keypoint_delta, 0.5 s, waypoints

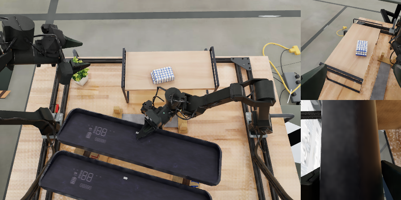R -38 821 215, -72 8 -69, 8 100 3, 53. L -215 601 425, 79 50 35, 40 0 -92, 80. Camera 1015, 0 91 41, 100 0 0

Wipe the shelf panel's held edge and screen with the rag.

R501505500501512499498485499 L500500500501500496498500504
